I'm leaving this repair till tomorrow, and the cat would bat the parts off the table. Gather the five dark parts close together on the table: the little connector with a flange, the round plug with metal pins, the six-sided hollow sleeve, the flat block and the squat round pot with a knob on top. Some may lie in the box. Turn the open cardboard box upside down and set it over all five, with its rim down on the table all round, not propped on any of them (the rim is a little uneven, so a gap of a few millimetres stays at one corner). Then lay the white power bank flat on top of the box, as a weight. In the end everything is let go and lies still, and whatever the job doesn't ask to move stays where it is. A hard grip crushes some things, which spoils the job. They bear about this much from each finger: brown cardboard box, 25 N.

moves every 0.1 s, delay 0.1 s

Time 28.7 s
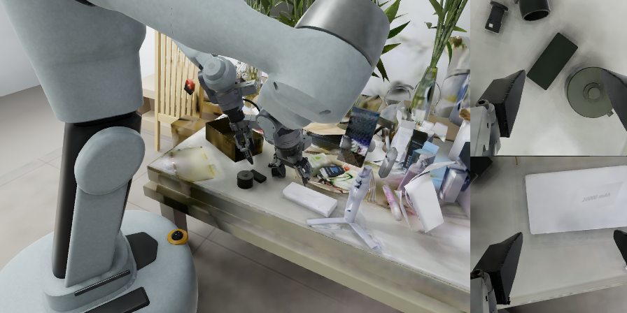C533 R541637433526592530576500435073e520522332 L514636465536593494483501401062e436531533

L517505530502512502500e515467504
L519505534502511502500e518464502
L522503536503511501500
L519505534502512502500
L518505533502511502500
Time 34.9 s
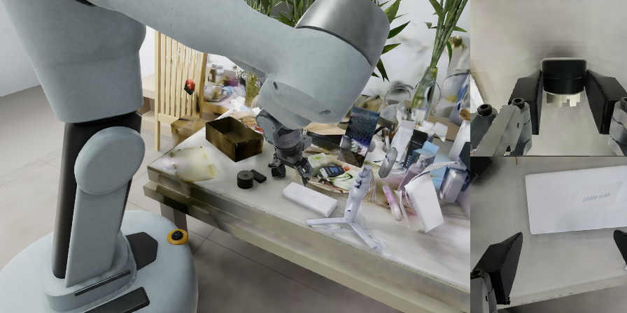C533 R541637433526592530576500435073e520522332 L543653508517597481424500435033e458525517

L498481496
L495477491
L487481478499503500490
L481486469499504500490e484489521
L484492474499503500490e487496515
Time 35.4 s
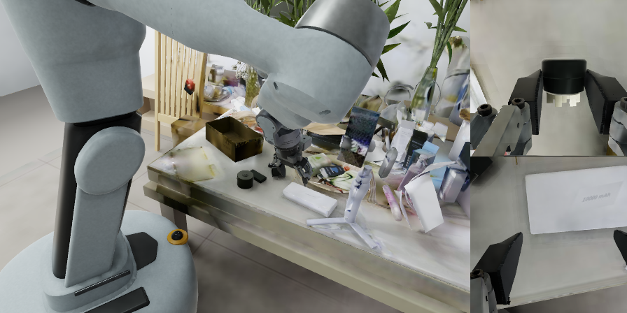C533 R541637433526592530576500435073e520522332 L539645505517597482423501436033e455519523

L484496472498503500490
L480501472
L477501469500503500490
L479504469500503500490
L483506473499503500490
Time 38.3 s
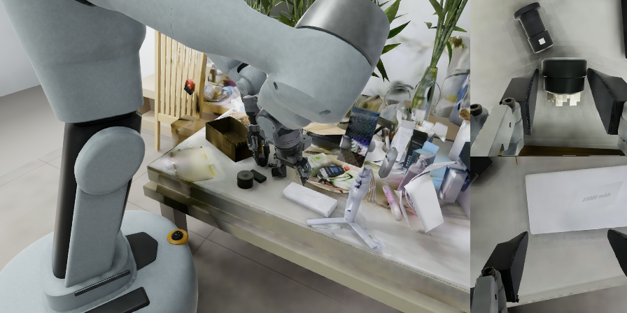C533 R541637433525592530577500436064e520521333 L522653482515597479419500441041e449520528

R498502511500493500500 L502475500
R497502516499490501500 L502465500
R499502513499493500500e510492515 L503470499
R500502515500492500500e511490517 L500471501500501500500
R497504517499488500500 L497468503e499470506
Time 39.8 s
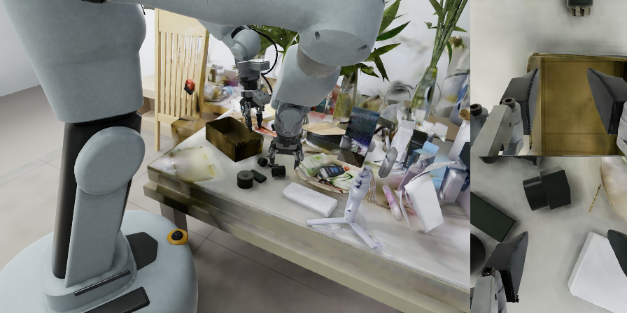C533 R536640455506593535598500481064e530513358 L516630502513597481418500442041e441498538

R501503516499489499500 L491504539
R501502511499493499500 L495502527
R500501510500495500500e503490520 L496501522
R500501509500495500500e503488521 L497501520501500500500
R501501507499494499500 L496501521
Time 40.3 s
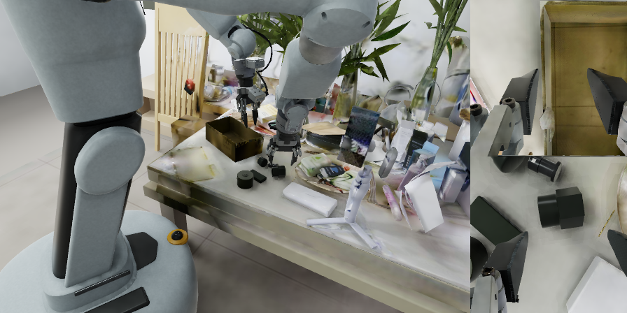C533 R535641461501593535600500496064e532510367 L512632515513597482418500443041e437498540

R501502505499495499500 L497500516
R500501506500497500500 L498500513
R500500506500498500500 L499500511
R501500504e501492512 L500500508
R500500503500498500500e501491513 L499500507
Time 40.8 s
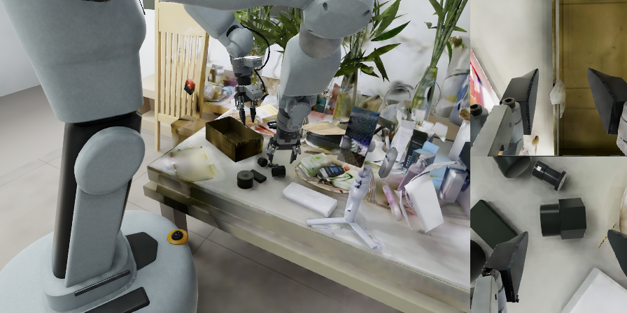C533 R534642464499594535600500502064e533508373 L511632521513598483418500442041e435497541

R501501502 L498500508
R501501503500498500500 L498501509
R500500504500497500500 L498501509501499501500
R500500503 L499500506
R501500502e500495507 L499500503e496504502
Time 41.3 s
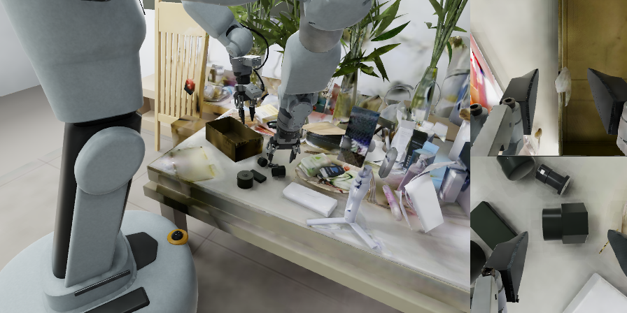C533 R534642465498594534600500505064e533506376 L510632524512598483419500442041e435498541

Re500496507 Le496504502
hold
hold
hold
hold
R500505502 L500507501500500500487
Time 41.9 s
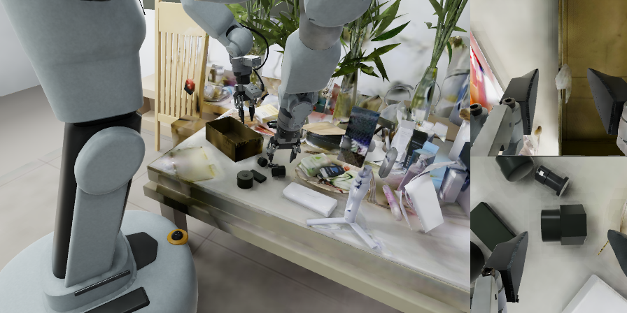C533 R534642465498594535600500506064e533505378 L510633524512598483419500442041e434499541

R500510503 L500514501500501500487
R499516502 L500521500500501500490
R498517501 L501521500
R499515501 L500519501
R499512501 L500515502
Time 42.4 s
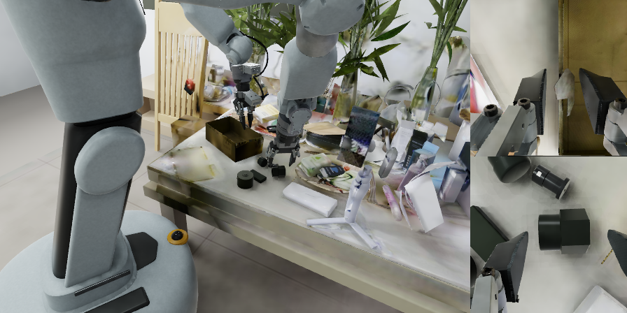C533 R535648467498594535600500505064e532509381 L510641524512598483418500442028e436504540

R499510501 L500512501
R499508500 L501509501
R499506500 L501507500e498509500
R499505500 L501507501e498509500
R499506500 L500507500
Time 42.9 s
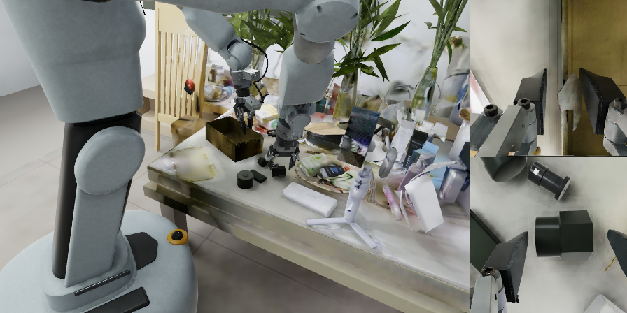C533 R535651467498594535600500505064e531511382 L510645524512598483418500443028e437508539

R499506500 L500507501
R498506500 L501507499
R498504500 L501505499
R498502500 L501502500
hold
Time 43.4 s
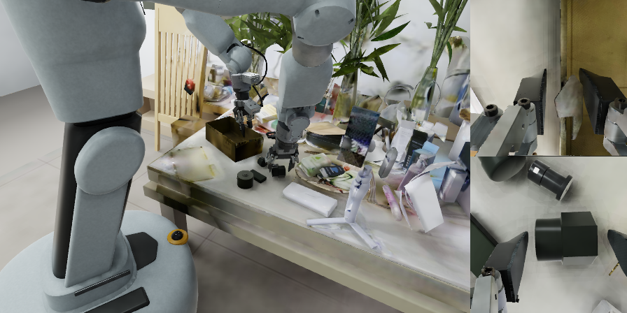C533 R535653467498594535600500505064e531513383 L509648525512598483418500442028e437510539

hold
hold
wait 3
R500501500500500500460 L500500500500500500477
R500500500500500500460 L500500500500500500477
R500500499500500500460 L500500500500500500485
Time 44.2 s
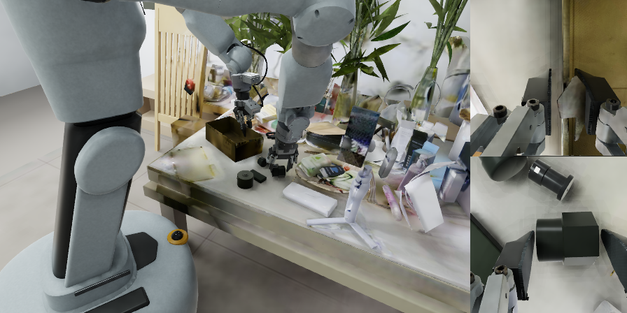C533 R534653467498594535600500506048e531513383 L510648525512598483418500443013e437510539

R500500499500500500460
R500500500500500500460
R500500500500500500460
L499496498501501498506
L499492497503502496500
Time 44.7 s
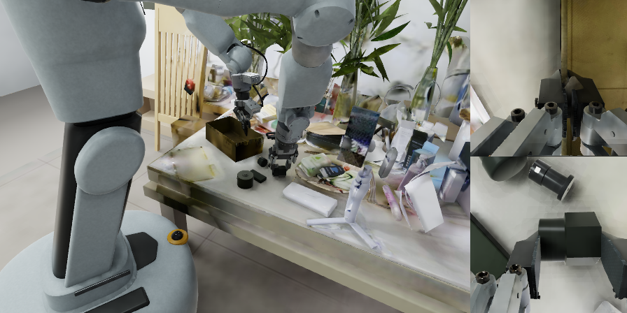C533 R534653467498594535600500506043e531513383 L510648524513598484418501443006e436509540

L497484492505505491500
L495478489507508488500
L490478484508509486500
L489479479507509486500
L486482477506509486500
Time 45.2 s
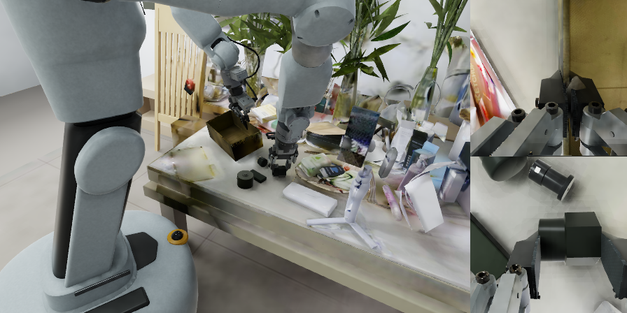C533 R534653467498594535600500506043e531513383 L509638521534594495415528455005e425503545

L488483479506509485500e468499511
R500495500 L487485480506509485500e467504510
R500490500 L486486479505509485500
R500485501500504500490 L486487479505509485500
R499482502500507499490 L484489482504509485500
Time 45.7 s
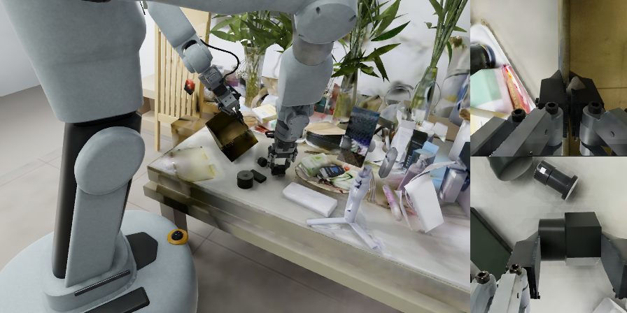C533 R534650467499594534600500504043e531512382 L505630514560580498422557474005e411503549

R493484504500511500490 L483491483504509484500
R490487506501515500490 L482492485504508484500
R488493506501517500490 L481494484503508485500
R485498505501518501490 L482495486502508485500e478516500
R485499506500518501490e498511501 L482496488502508484500e480518499
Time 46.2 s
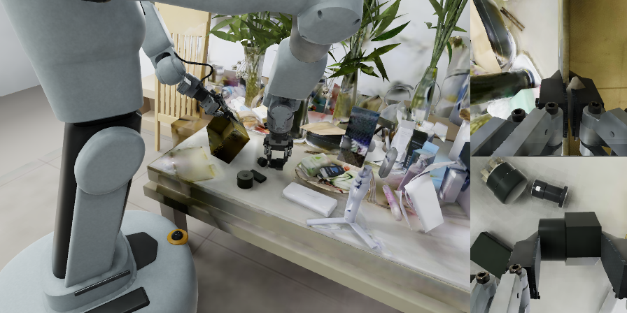C533 R531646469509594533597499477043e531513378 L498624506581559491441580491005e402508550

R487498506500519501490e497510503 L483498491502508484500
R488502507501517500490 L483499492501508484500
R487508506501515501490 L482501494501508484500
R489514504500510501490 L481504495501508484500
R494515504501507500490 L482505495501508484500
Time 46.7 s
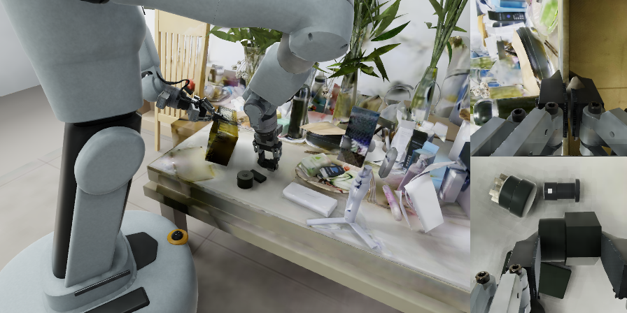C533 R526648470517594530587500452043e530519379 L491621500592533480466594498005e397517549

R500510502501504500490 L488506499501504491500e497519495
R500507500 L491505500501503492500e497518495
R501504502 L492500498500504489500
R500504502 L490505498500505490500
R500503502 L494504501500503495500
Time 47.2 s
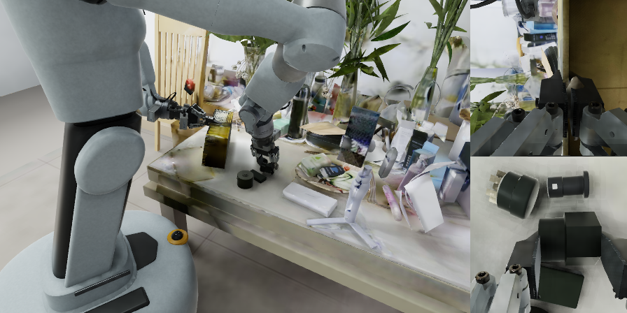C533 R525652471518594530585500447043e528523381 L484622497595512470487599500005e397528546

R501501501 L497504502500502496500
L496502500500502494500
L494505499500503494500e493516494
L495505500500503495500e490515494
L497505503500501497500
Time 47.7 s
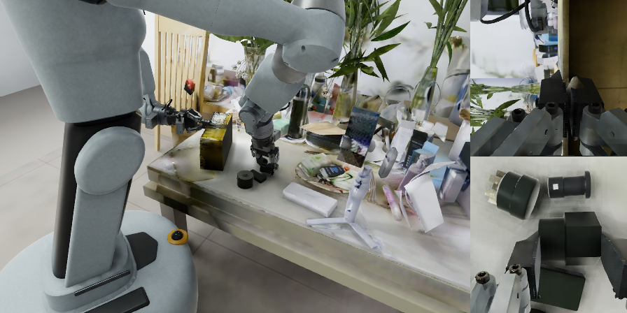C533 R525653471518594530585500447043e528523381 L482623496594503465497600500005e397535543

L498505503
L500502501
Le495503499
Le495502499
L500500502
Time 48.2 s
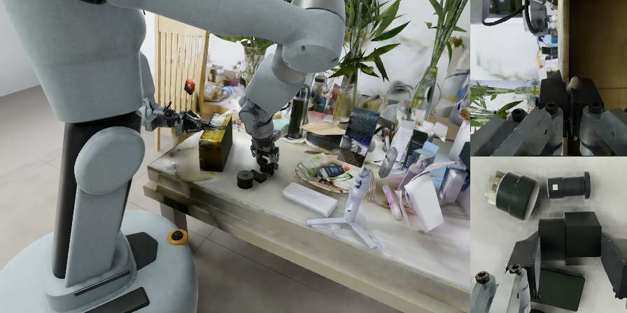C533 R525653471518594530585500447043e528523381 L482625496593502464498600500005e396537542

hold
hold
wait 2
R500500500500500500514 L501500501500500499540
R500500500500500500509 L500500500500500499540
R500500500500500500507 L500501500500500500540
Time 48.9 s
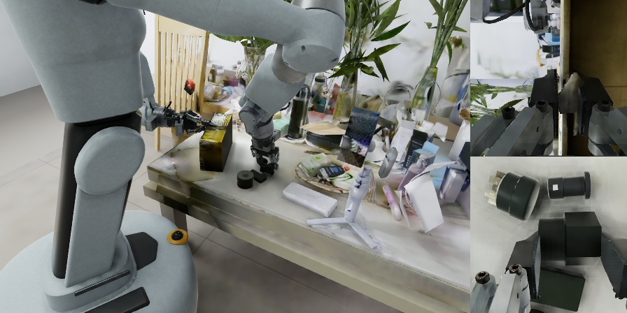C533 R525653471518594530585500447046e528523381 L482624497594502465498600500023e395537542

L500500499500500500540
L500500499500500500540
L500500499500500500540
L500500500500500500526
L500500500500500500513
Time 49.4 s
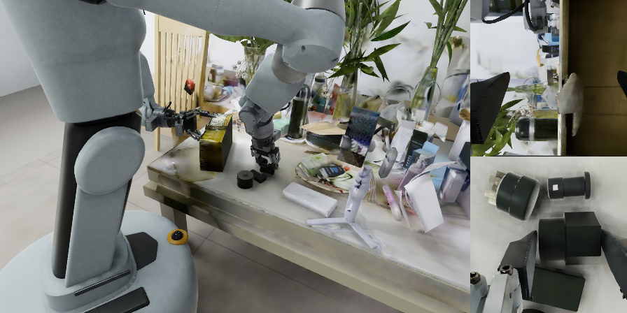C533 R525653471518594530585500447050e528523381 L482625497594502465498600500095e395537542

hold
hold
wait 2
R500495500 L499499500501500502500
R500489500 L499498501501500504500
R501479500499502500500 L498493502501500510500
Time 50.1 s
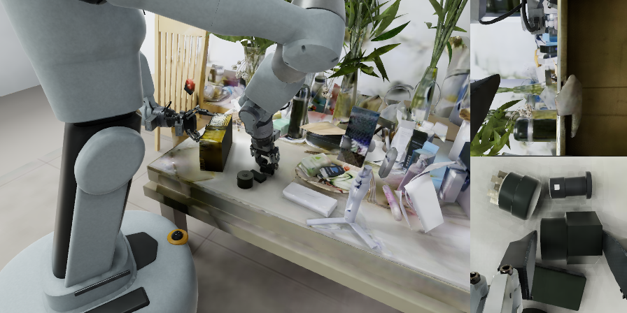C533 R525652471518594530585500448050e528523381 L482625497594504465496600501098e394535543

R503472498499504500500 L497492502502500515500
R505473497498508502500 L497487501502500516500e473458514
R506479493497512503500 L498487497502500517500e470459510
R511488490497515502500e500504491 L498486499502499518500
R512496487497517502500e498509490 L499485497501500517500
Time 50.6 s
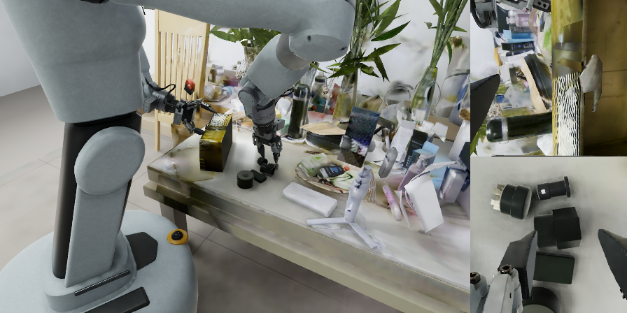C533 R528641468520595522575500434050e530519378 L480622499587535467465593507098e382516548

R511502484498519503500 L497487497501500517500
R513502484498520502500 L496489499502500518500
R514501483499520500500 L497489498502500518500
R514501485500520500500 L499490498502500517500
R512503483500519501500 L502495497502501517500
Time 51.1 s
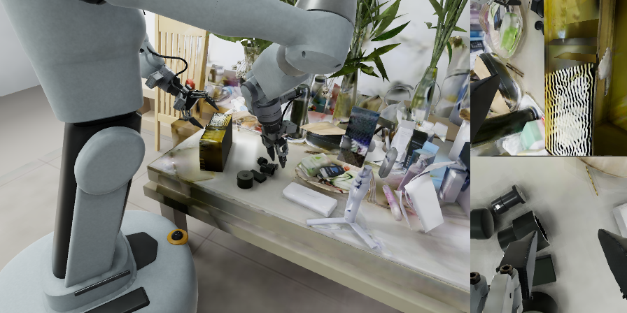C533 R533642461523596512548500412050e529523374 L477620500571564469436576510098e374504549

R513502484500519500500e495513488 L505498497502501517500
R513502483500520500500e495514488 L506500497502501517500e515498503
R511503483500520500500 L506502497503501517500e521500504
R513502483500520500500 L506504499503500517500
R513502483500520500500 L505505498503500518500
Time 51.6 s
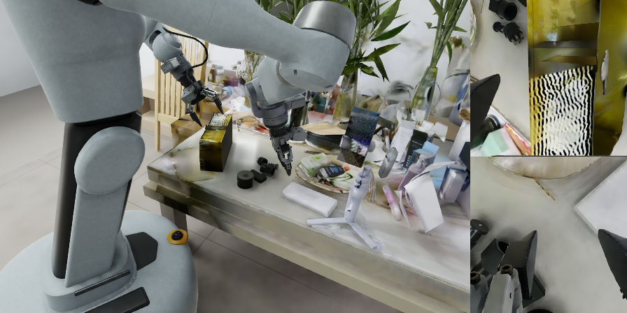C533 R539643454526596505519500402050e527528370 L478621499549583472416553512098e380501550

R514502483500520500500 L505506502504500518500
R513502483500519500500 L505507502504501517500
R513502482499519500500 L504509503503500518500
R513502482499520501500e494511493 L504509504503500518500
R513502483500520500500e494512493 L504509506504500517500e541505495
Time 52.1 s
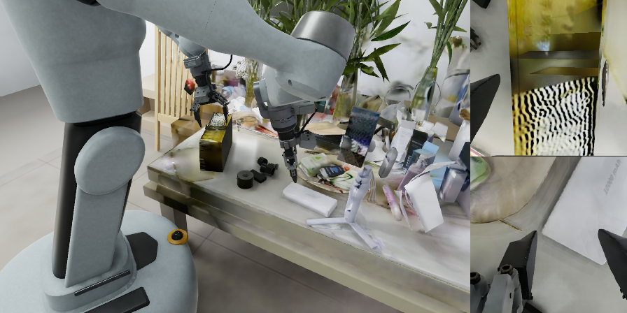C533 R545643446526596495484500401050e526531368 L479626498518595475404522514098e401500551

R513502483500520500500 L503509506504499516500e538507493
R508502489500512501500 L502506503502499509500
R508501491500510500500 L502503503501500504500
R507501489500512500500 L498503502501500504500
R508501488500512500500 L498503501501500504500
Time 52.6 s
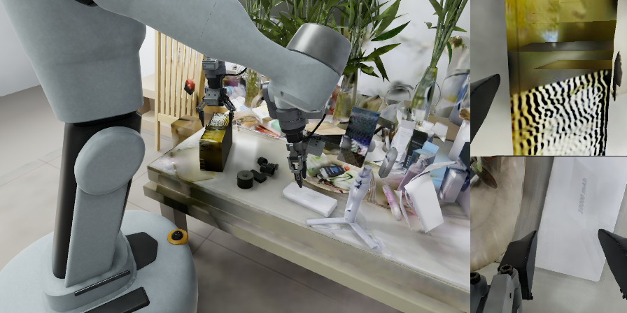C533 R550644440524596489457500410050e524534366 L480629499500598479401503515098e415502549

R506501492500507500500 L499501501
R504501493500506500500
R503501493499507501500e496507497
R504501492499507501500e495508497
R505501494500507500500
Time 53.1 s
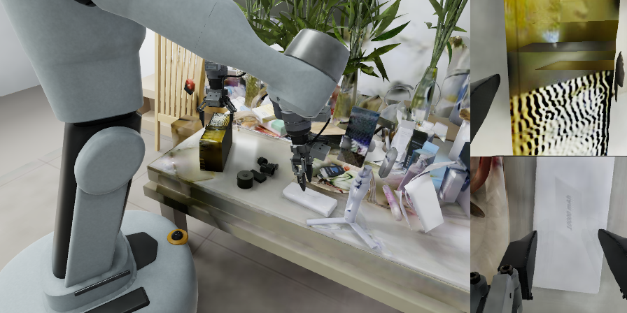C533 R553645437522596485447500415050e523536365 L480629499498598480401501515098e417502548

R502500497500504500500
R502500496500504500500
R502501496500504500500
R501501497500503501500
R500500498
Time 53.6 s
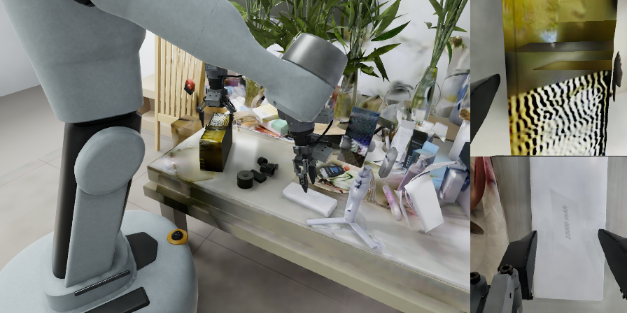C533 R554645435521596484440500420050e522537365 L480629499498598480401501515098e417502548

hold
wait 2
L500500500500500500494
L500500500500500500494
L500500500500500500489
L500500500500500500489
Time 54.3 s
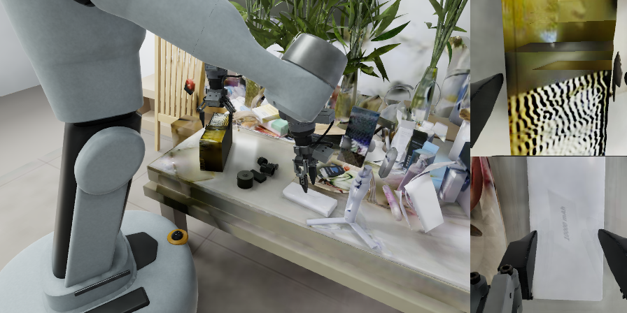C533 R554645435521597484440500420050e522537365 L480629499498598480401501515091e417502548

L500500500500500500489
L500500500500500500489
L500500500500500500489
L500500500500500500489
L500500500500500500489
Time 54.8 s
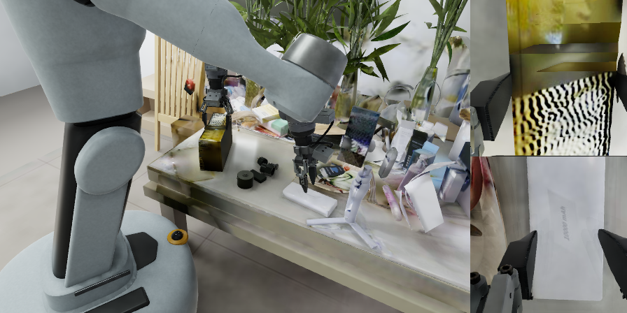C533 R554645435521597484440499420050e522537365 L480629499498598480401501515074e417502548

L500500500500500500489
L500500500500500500494
L500500500500500500494
L499494500499501498494
L497489499499502496504
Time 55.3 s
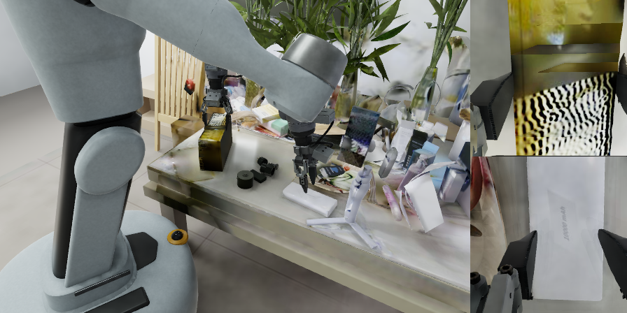C533 R554645435521597484440499420050e522537365 L480628499498598479401501515073e414501549

L498477495498504491500
L499469489497505487500
L506468482496506484500
L512472475495508483500
L519479471495508483500e478508502
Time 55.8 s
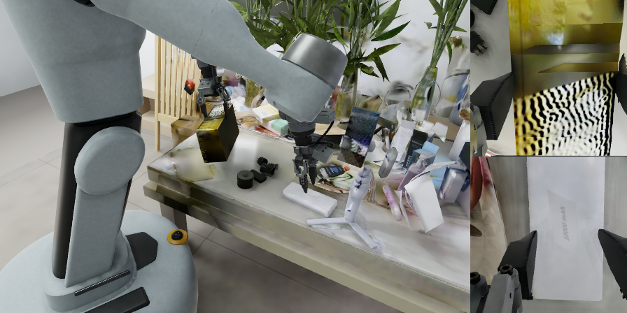C533 R554645435521597484440499420050e522537365 L482617496516595475405522521073e402498551

L523484472495507483500e485512501
L513492480496505490500
L514497482496504490500
L524497478495505486500
L515499482496504490500
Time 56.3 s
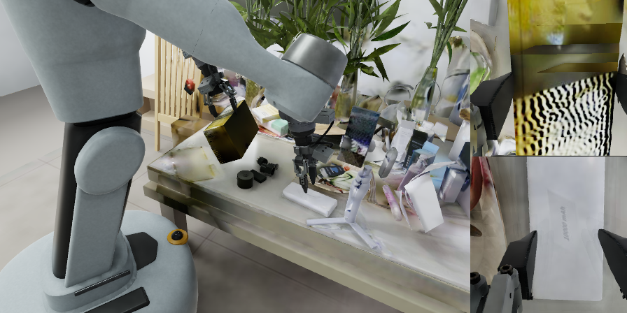C533 R554645435521597484440499420050e522537365 L492611485537586466416547528073e397502551

L517502484496505491500
L525503480495506487500
L520505484496504490500e506518498
L518508485496503491500e507521497
L525509482494504488500
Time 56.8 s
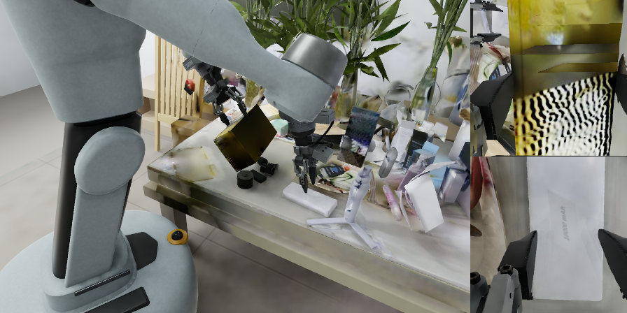C533 R554645435521597484440499420050e522537365 L503612475551574455431566530073e402509550

L522510484495504490500
L519518489495504490500
L521523488493505487500
L511522493496503492500
L502525502497500494500e499524493
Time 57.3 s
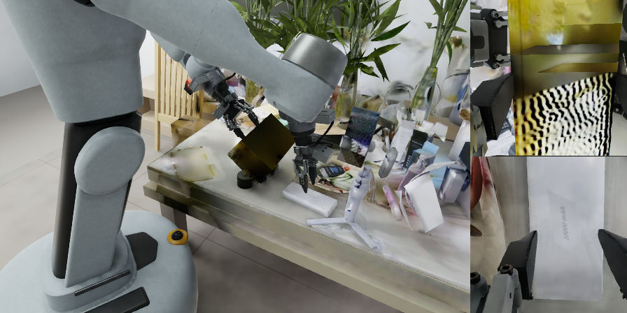C533 R554645435521597484440499420050e522537365 L513618467559558444447580528073e408519547

L500524502496500492500e496527492
L495530503496501494500
L498522503497501495500
L500517504498500496500
L497515503498500497500
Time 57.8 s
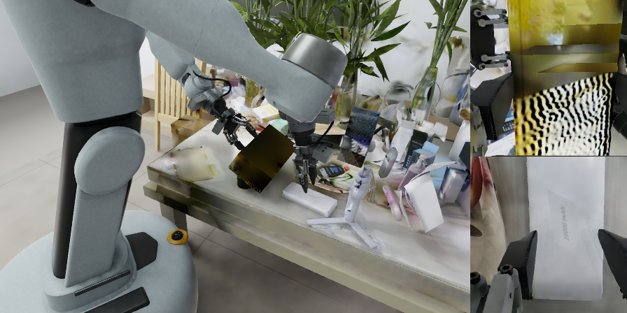C533 R554645435521597484440499420050e522537365 L513629467565547440458588523073e409530544

L496512502499500497500
L496511502
L497509500499500499500
L498507500498500498500
L498507501
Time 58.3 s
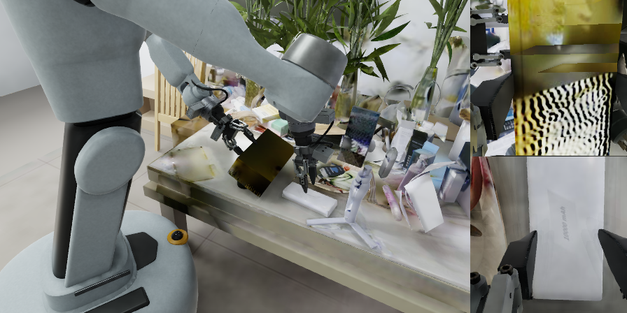C533 R554645435521597484440499420050e522537365 L512633468567542439462590521073e409534542

L498507501
L498506500499501499500
L498504499
L498504500
L499501499
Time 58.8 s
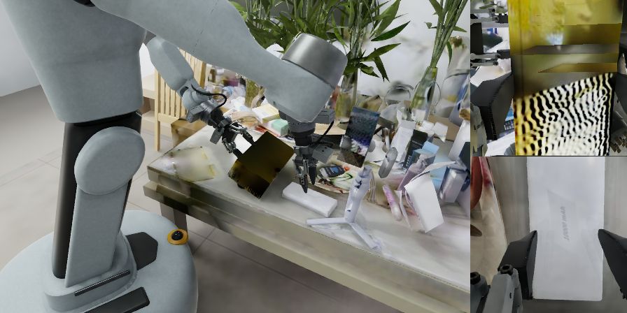C533 R554645435521597484440499420050e522537365 L512635469567541439463591520073e410536541

L498501499
L498501499
L498501499
L499501499
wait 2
R500500500500500500540 L499505499500500500521
R500500500500500500540 L499509499500500500521
R500500500500500500530 L499515500500500500516
R500500500500500500511 L501519502501500500505
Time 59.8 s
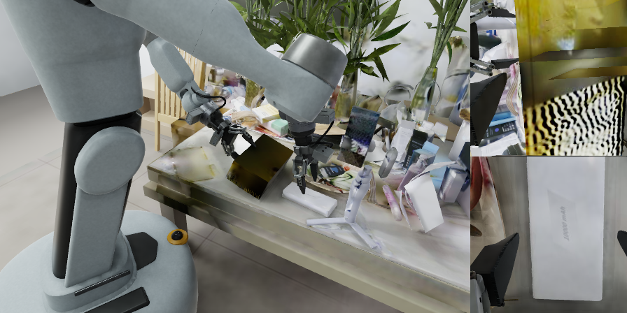C533 R554645435521597484440499420087e522538365 L511638468567541438464591520093e411538540

R500505499 L500519503
R501509499 L500516503
R502518498 L496509505
R502525499 L491504507
R500522498e490516503 L486500511
